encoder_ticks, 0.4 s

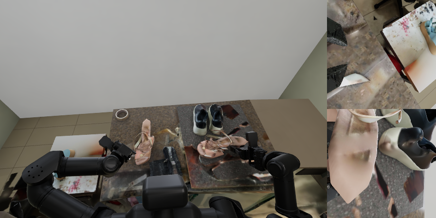R joints 11 -56 -51 -121 -98 87 -26, 415 -468 72, 70 2 -72, 5 -100 1, 34. L joints 50 122 52 -149 171 -54 90, 356 262 60, 19 32 -93, 85 -53 -1, 37. Camera -79 -5 1009, 66 -2 -75, -5 -100 -1
2169,1410,1469,670,938,3035,1750,34,2614,3432,2643,358,3994,1435,3071,37

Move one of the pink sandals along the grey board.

2292,1397,1469,628,863,2885,1649,0,2596,3437,2631,357,4008,1434,3058,38
